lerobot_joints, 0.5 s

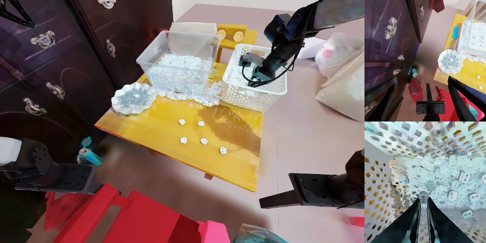R joints 16 112 80 -46 -16 -52, 375 -244 56, 10 31 -94, 94 -34 -1, 15. L joints 12 77 99 -83 5 11, 280 445 318, 50 2 -87, 0 -100 -2, 98. Camera -83 0 424, 59 6 -81, 5 -100 -3
{"right_j1.pos": 16.1, "right_j2.pos": 112.2, "right_j3.pos": 79.6, "right_j4.pos": -46.4, "right_j5.pos": -15.6, "right_j6.pos": -52.1, "right_grip.pos": 16, "left_j1.pos": 12.3, "left_j2.pos": 77.1, "left_j3.pos": 99.1, "left_j4.pos": -82.7, "left_j5.pos": 5.1, "left_j6.pos": 10.8, "left_grip.pos": 100}

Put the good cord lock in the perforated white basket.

{"right_j1.pos": 15.4, "right_j2.pos": 113.3, "right_j3.pos": 78.1, "right_j4.pos": -43.5, "right_j5.pos": -16.8, "right_j6.pos": -52.9, "right_grip.pos": 10, "left_j1.pos": 12.3, "left_j2.pos": 77.1, "left_j3.pos": 99.1, "left_j4.pos": -82.7, "left_j5.pos": 5.1, "left_j6.pos": 10.8, "left_grip.pos": 100}
